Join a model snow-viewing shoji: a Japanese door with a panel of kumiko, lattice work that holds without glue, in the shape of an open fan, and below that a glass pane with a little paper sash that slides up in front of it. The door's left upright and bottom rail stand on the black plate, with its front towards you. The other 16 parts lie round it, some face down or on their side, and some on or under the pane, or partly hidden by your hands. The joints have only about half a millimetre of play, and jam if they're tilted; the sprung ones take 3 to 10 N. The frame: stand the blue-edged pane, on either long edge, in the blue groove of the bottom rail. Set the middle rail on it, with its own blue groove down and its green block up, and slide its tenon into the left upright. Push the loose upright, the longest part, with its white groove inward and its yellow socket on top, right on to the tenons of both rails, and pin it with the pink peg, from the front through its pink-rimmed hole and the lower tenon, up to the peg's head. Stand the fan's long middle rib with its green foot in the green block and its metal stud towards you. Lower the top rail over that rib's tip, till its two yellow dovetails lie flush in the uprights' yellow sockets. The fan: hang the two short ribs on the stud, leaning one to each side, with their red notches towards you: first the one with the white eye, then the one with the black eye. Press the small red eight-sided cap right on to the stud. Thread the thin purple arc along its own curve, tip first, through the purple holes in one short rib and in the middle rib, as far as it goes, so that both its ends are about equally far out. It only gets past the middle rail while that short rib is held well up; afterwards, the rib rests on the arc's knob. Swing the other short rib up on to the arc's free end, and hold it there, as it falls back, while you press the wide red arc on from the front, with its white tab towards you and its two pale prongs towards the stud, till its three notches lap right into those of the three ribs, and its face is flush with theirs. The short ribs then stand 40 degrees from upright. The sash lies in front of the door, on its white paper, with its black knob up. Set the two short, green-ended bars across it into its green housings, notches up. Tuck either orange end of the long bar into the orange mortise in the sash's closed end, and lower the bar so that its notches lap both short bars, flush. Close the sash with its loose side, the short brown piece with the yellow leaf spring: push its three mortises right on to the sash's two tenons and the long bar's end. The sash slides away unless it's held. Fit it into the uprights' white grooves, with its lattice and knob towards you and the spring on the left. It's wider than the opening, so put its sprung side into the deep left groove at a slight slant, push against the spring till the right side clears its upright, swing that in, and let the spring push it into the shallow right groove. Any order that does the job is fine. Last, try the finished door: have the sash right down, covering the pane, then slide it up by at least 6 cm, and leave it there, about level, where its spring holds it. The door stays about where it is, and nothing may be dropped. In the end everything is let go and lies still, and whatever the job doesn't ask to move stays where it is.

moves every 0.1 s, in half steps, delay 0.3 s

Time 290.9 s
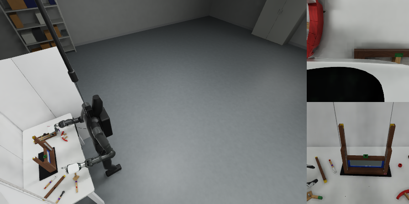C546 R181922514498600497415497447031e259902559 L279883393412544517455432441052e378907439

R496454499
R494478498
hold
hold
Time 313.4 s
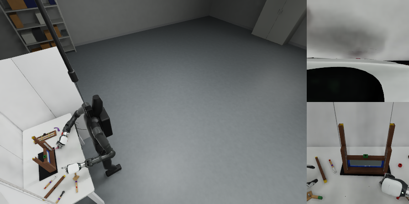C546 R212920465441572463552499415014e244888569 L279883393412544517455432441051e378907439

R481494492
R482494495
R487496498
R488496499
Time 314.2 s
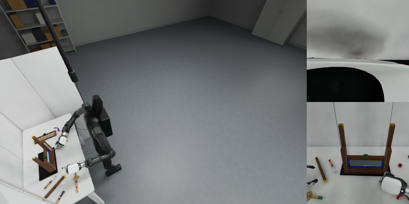C546 R210920463441572463552499415014e243888567 L279883393412544517455432441051e378907439

R491496499
R491496499
R493496500
R493496500
R493496500
R493496500
R493496500
R493496500
R493496500
R493496500
R491492503
R488490507
R484490502
R482490495
R483490496
R484492499
R486492500
R487492501
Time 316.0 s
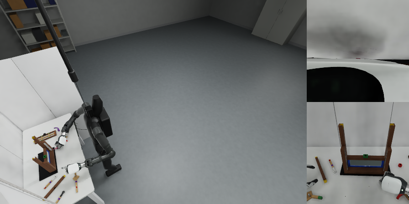C546 R210920463442573463553499415014e243887567 L279883393412544517455432441051e378907439

R487490501
R487490501
R490492501
R491492499
R490492501
R490492501
R490492501
R491492499
R490492501
R491492499
R491492499
R490492501
R485494497
R480494494
R480494494
R478494493
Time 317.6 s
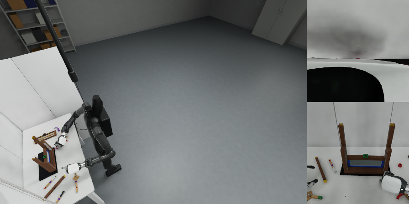C546 R209920463442573463553499415014e242887566 L279883393412544517455432441051e378907439

R477494492
R478494493
R477492494
R476490493
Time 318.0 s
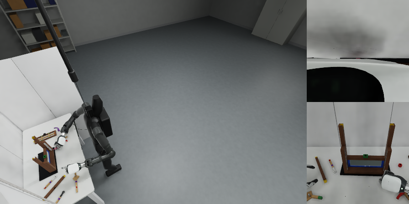C546 R207920462442572463553499415014e242887565 L279883393412544517455432441051e378907439

R479490495
R483490496
R484490499
R487492498
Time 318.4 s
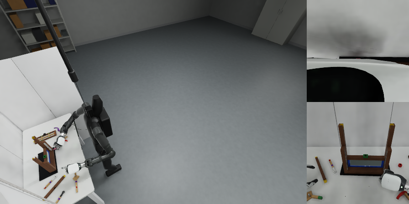C546 R206920461442573463553499415014e241886564 L279883393412544517455432441051e378907439

R487490498
R487490498
R487490501
R488490499
R488490499
R488492499
R488492499
R488490499
R488490499
R488490499
R488490499
R488490499
R490492501
R487490498
R482488498
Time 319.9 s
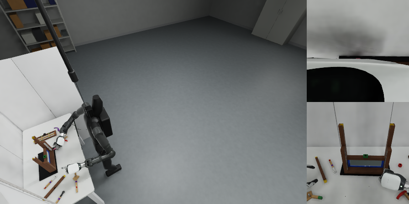C546 R205920460442573463553499415014e241886563 L279883393412544517455432441051e378907439

R482488498
R485488497
R487488498
R488488499
R488488499
R488488499
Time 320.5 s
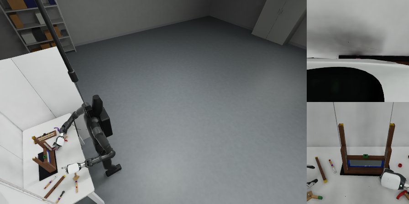C546 R205920460442573463553499415014e241886563 L279883393412544517455432441051e378907439

R488488499
R488488499
R488488499
R488488499
R488488499
R488488499
R488488499
R492492502
R497494505
R501498506
R504500508
R508506510
R508506510
R508504510
R506502509
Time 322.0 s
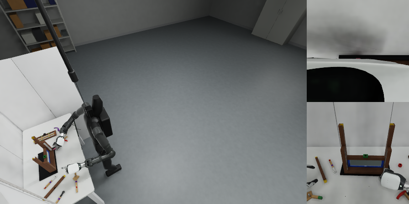C546 R205920460441572464551499414014e241887563 L279883393412544517455432441051e378907439

R506502509
R506502509
R506502509
R506502509
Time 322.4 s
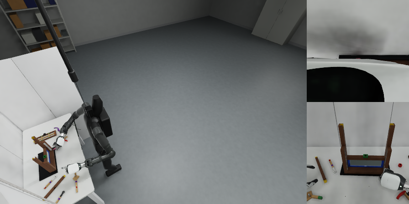C546 R205920460440572464551499414014e241887563 L279883393412544517455432441051e378907439

R504502508
R506502509
R506502509
R507502507
R507502507
R504502508
R506502509
R506502509500498500514
R507504507500498500505
R506502509
R507506507
R506504506
R504504505
R505502503500500500516
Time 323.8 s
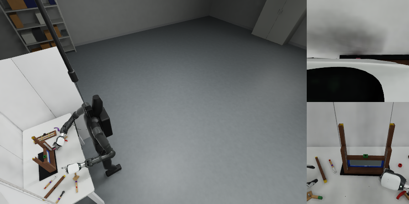C546 R205919461440571464551498414015e242887564 L279883393412544517455432441051e378907439

R505500503500500500516
R506506502501500498510
R513516499504498498505
R521510505
R528504509505498496500
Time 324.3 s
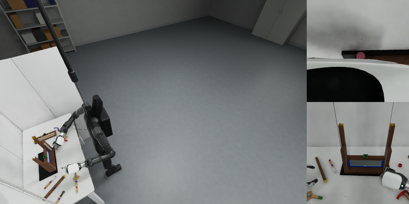C546 R204917461439570463550497413024e241887565 L279883393412544517455432441051e378907439

R539490517505498496500
R547480520503496495500
R540490512502496497500
R524508504
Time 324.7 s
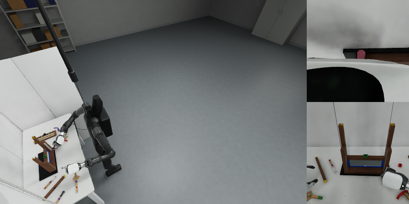C546 R205914463438570464549498413025e242886567 L279883393412544517455432441051e378907439

R517520500505498496500
R514520500505498496500
R514518500505496496500
R514518500505496496500
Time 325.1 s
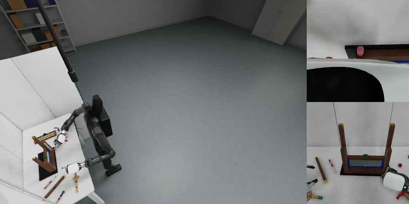C546 R209911465438569463549498413025e242885570 L279883393412544517455432441051e378907439

R510514499
R508508498
R506506499
R504504498
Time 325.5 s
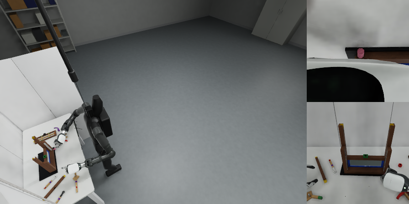C546 R209912465439570464550499413025e242885570 L279883393412544517455432441051e378907439

hold
hold
hold
hold
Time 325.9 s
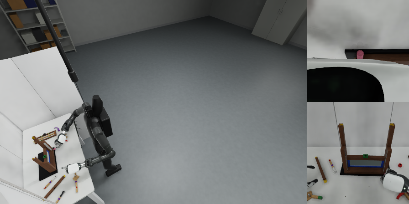C546 R210913465440571464551499414025e242885571 L279883393412544517455432441051e378907439

R517482507494502491506 L494516501495500489500
R533464515488504482506 L487528501489502481500
R534458518481506478507 L484534499486502474500
R522462517481508475506 L482534498483502472500
R517470514482508473507e513502523 L486528493480500472500
R513470513482508473507e513502521 L487524491480498472500
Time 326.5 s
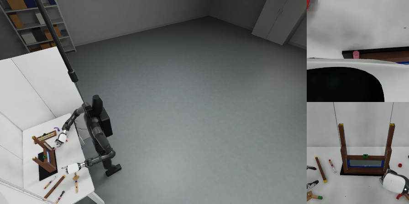C546 R216908466448575459549487414028e244886573 L277888393417554514448435445051e378907437

R510472514481508475507 L491520484479496474500
R509472516479510474506 L493516481479496474500
R504474515480510472507 L500508476478492475500
R504474515480508472506 L500502471477490477500
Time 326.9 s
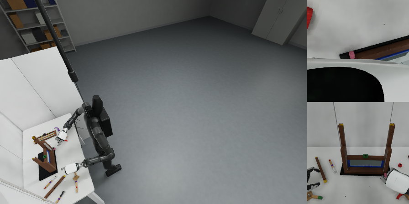C546 R219903468461579452540467415032e247887577 L275895391430571504435440453051e377905432

R500474517479510474506 L504494469476490479494
R498474518479510474506 L508488467476488479494
R497476519479510474507 L514478461476486482495e480498487
R493476522481512475506 L517472461475486483500e477502492
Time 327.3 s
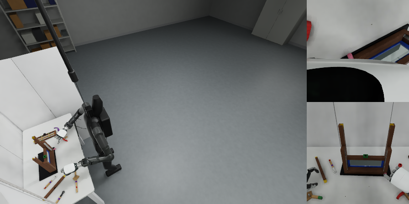C546 R221898471474578443526449418035e252889580 L276898386445582488428445458050e376904428

R492476523479512474506 L521466461474484485500
R490478525479512474505 L523462470476486486500
R487480527479512474506 L528464469475488483494
R485480529481512475506 L533468465475488480494
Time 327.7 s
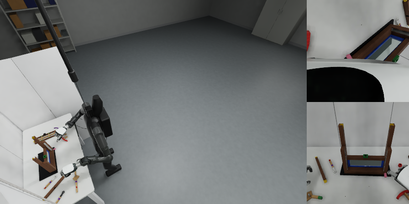C546 R220894474485573434509434425038e256892582 L281894377460586467425449459045e374903424

R484480530481512475507 L536488464478492475495e507486478
R483482532481514475506 L537506467481494471500e513486480
R481484535480514477505 L536522469485496468500
R483486537478514475505 L534530467486496467500
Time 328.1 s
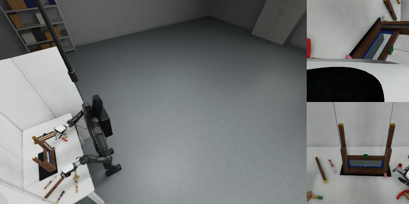C546 R218890479494566425490425435041e261894585 L287890372474584452421453460038e374901421

R480488540479514474505 L536540464487496465500
R482490541481514475500 L537546462489496463500
R481490543481514475500e542516506 L541550460490496462500
R483492544481514475500e545518504 L541552460491496463500
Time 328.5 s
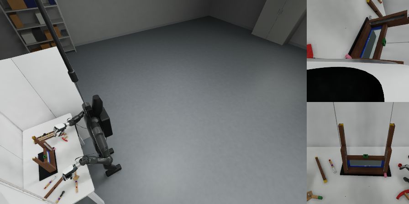C546 R215888485499555416470420448043e267896587 L293894366493582443414466462037e377898417

R483494547481516475500 L543552457490496464500
R485496543483514479500 L541550460492496468500
R490498532488510485500 L531536472496496478500
R492498526491508489500 L523530480497498483500
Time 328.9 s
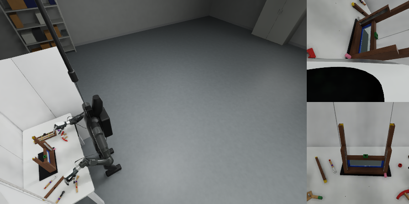C546 R211886493500542409452421463043e273898588 L300904358514577438409485461037e380895414

R493498524491506489500 L520530482497498486500e511486488
R493498524491506489500 L518532483497498486500e511486488
R493498522494506491500e522510496 L517522482497498491500
R495496518494506494500e522510493 L513514485497498493500
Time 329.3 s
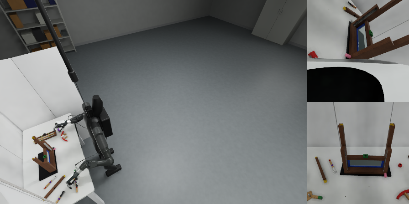C546 R210886498500535406442424472043e278899589 L305911354525573437409496460037e382893412

R497496512496504495500 L509510490
R498498511496502495500 L503506495
R498498513494504494500
R496498517493504493500
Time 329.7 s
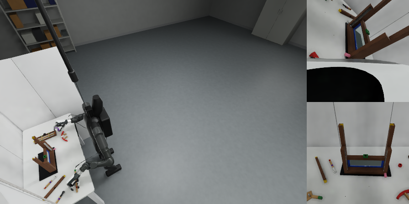C546 R209886501498531405437426477043e281900589 L307914352529571436409500459037e383892411

R498498518493504493500
R496498517496504495500e518508495
R498498511e514508493
R499498504
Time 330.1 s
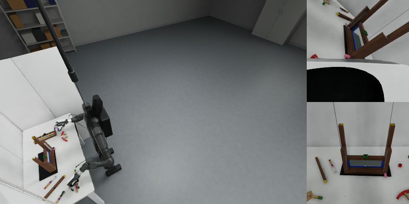C546 R209885504498527404433428481043e283900589 L307915352529571436409500459037e383892411

hold
hold
hold
hold
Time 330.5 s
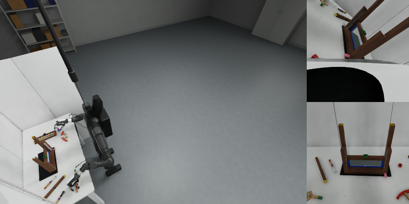C546 R209885505497526403432429483043e285901588 L307915351529571436409500458037e383892411

L502514497
L503526495
L506532494
L504530498
L503518499
L502514501
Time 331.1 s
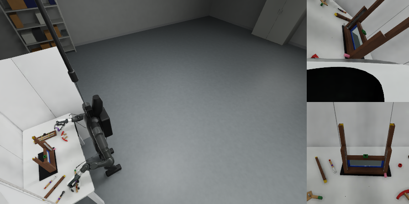C546 R209885505497526404432429483043e285901588 L308917350529570435409500459037e383892411

L500514500
L501518498
L502518497502500501487
L502516494502498501487
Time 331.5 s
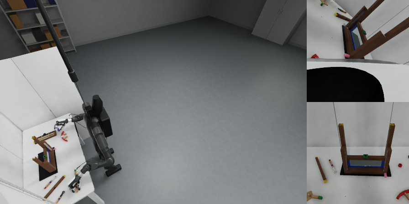C546 R209885505497526404432429483043e285901588 L308920349529570435409500459037e383893412

L502510494500498500495
L499506497
L500504500
L499506502
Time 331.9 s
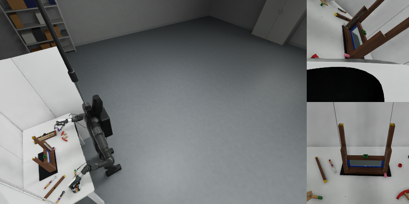C546 R209885505497526404432429482043e285901588 L309923348529570435409499458024e383893413

L499504502
L499506502503500499479
L501506503503500499479
L499502502502500501493
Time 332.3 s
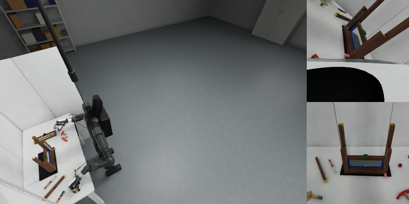C546 R209885505497526404432429483043e285901588 L309923348529570435409499458024e383893413

L499502502502500501493
L499502502501500498493
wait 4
L499486502
L501470503
L492444512499506502493
L482422519495510504493
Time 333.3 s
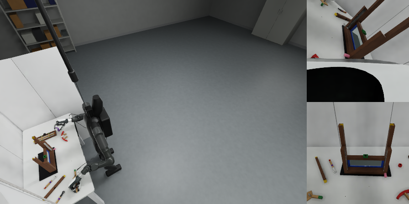C546 R209885505497526404432429483043e285901588 L309923348530571436409500458011e383893413

L472428534494516506493
L464448546493520507493
L465466551496522507493
L468472558497522505493e513488492
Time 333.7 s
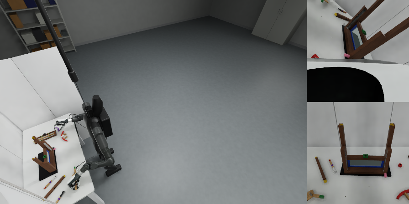C546 R209885505497526404432429483043e285901588 L305914354525572435407499464011e383891411

L469472561497522505493e514486490
L472468556496522507493
L473468554497522508493
L475470558497524508493
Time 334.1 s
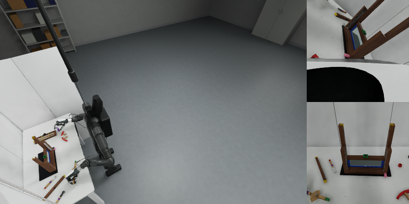C546 R209885505497526404432429482043e285901588 L297910367512573432402496479011e384890410

L476474561497524505493
L477476562497524505493
L474476564498526506493
L478476558498524506493e504482483
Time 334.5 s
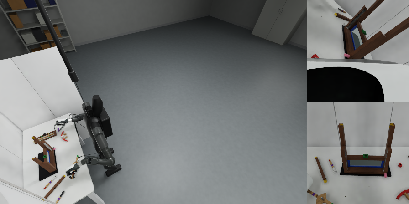C546 R209885505497526404432429482043e285901588 L292906378498573431401492494011e386889410

L478478558497524505493e505480479
L477476559496526507493
L479474546497522508493
L479480549498524506493
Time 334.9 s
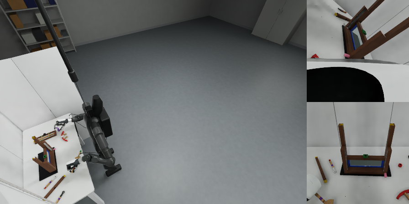C546 R209885505497526404432429482043e285901588 L288905391486573434401491511011e386888409

L476484556497528505493
L481488545497522505493e494480477
L478492540497524505493e489478471
L469494542495530504493
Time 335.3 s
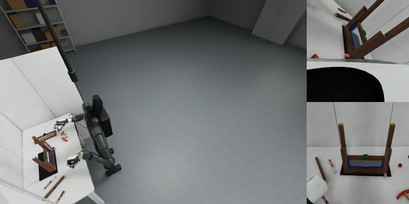C546 R209885505497526404432429482043e285901588 L283902403472573438405487528011e386887407

L458500541493534503493
L453508538493534503493
L444516530492534502493
L438522521492534502493e438474456
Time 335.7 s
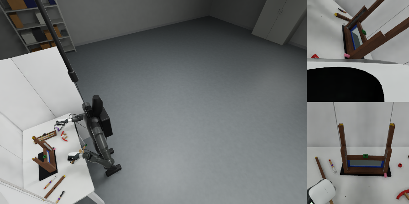C546 R209885505497526404432429482043e285901588 L278903413458572445413485547011e382884403

L455510506493520503493e453470459
L448502494491516503493
L436506495491522503493
L442510500492522502493
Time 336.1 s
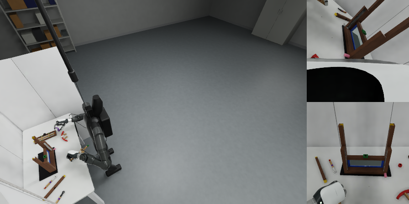C546 R209885505497526404432429482043e285901588 L270910421448573455425487565011e374883398

L436508502493520503493e428474471
L426508506493522503493e414468471
L422500501491522503493
L417488502492522504493
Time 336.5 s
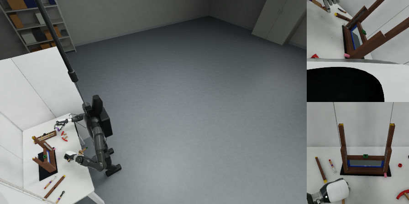C546 R209885505497526404432429482043e285901588 L260914422443572461435490576011e363880394

L415490515493524503493
L419494520494522501493e400462491
L419486527493522503493e398454494
L414476527489522505493
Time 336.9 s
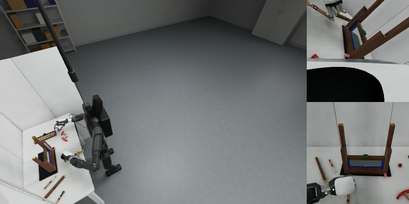C546 R209885505497526404432429482043e285901588 L248917424438572468448492585011e348876391

L415470530491522506493
L423476542493522503493
L435486546494520501493e412460520
L445486542494518501493e420458518
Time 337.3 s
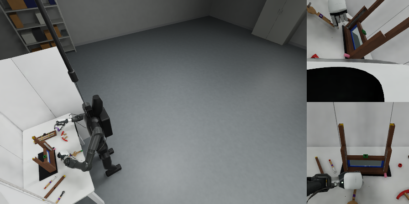C546 R209885505497526404432429482043e285901588 L234916429434571476460495592011e331870392

L450480531494514506493
L463476516496508507493
L476492515497506505493e469480510
L483504515498506503493e472482510
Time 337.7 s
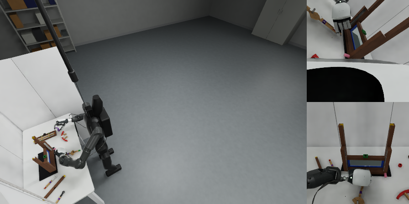C546 R209885505497526404432429482043e285901588 L226917437434572481471498596011e317866395

L481504514498506503493
L482498512
L482496512498502503493
L485498512498504503493
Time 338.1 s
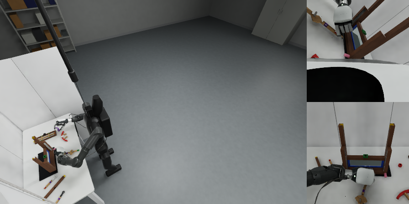C546 R209885505497526404432429482043e285901588 L223919440433572483475500597011e312863398

L485500512
L486502510e479488510
L491500506e485486504
L492492502497504505493
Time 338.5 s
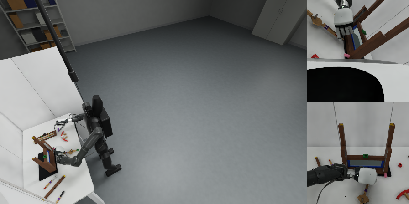C546 R209885505497526404432429482043e285901588 L221919442432572484476499597011e309863400

L492488497
L494490498
L494490498
L496492499
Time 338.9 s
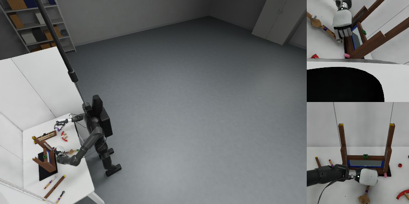C546 R209885505497526404432429482043e285901588 L220920443432572485478500598011e307862401

L497494498
L499496497
hold
hold
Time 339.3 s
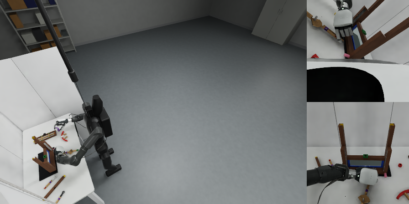C546 R209885505497526404432429482043e285901588 L220920443432571484478500598011e307862401

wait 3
L500508500501500498493
L500514500502502497493
L503518499
L503518502501500496493
